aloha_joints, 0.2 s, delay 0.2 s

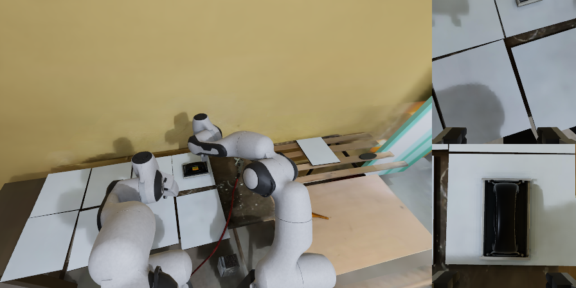R joints 5 45 30 -82 -24 120 -18, 642 100 178, -1 0 -100, 98 21 -1, 66. L joints 14 -36 -4 -165 -3 129 62, 315 286 264, 0 0 -100, -8 -100 0, 55. Camera -110 48 1088, 67 -3 -74, -1 -100 3
[0.236, -0.629, -0.061, -2.876, -0.054, 2.247, 1.081, 0.71, 0.085, 0.785, 0.515, -1.431, -0.414, 2.100, -0.306, 0.85]

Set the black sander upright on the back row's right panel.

done
